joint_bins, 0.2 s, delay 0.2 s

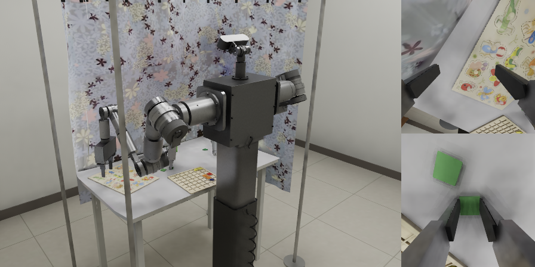R joints 153 -111 -133 -44 31 97 -6, 455 56 13, 7 9 -99, 78 -62 0, 23. L joints -119 -101 92 -105 14 133 -38, 467 428 100, 3 2 -100, 65 -76 0, 80. Camera -1029 1088 868, 72 -61 -34, -64 -76 0

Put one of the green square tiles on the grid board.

131 129 130 121 129 137 130 45 128 128 128 128 128 128 128 255
